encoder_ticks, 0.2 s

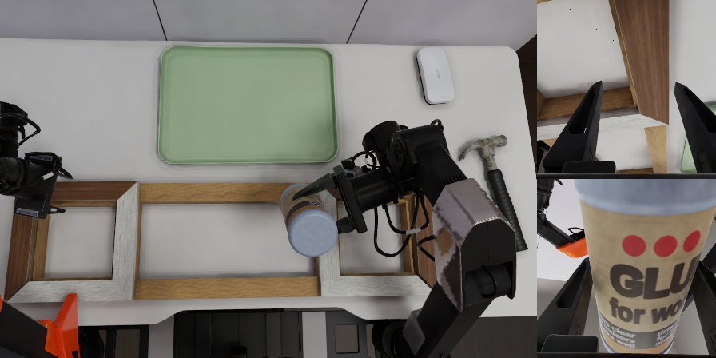R joints 14 115 -87 80 76 42, 238 -104 177, -32 92 -23, -81 -39 -43, 69. L joints 5 108 -89 69 -9 -74, 294 327 88, 0 -15 -99, 98 -18 3, 57. Camera 146 1 873, 21 -6 -98, -2 -100 6
2202,3361,1059,2953,2916,2525,69,2104,3276,1041,2833,1949,1208,57

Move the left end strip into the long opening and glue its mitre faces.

2202,3361,1059,2953,2916,2525,47,2126,3240,1087,2815,1960,1328,57
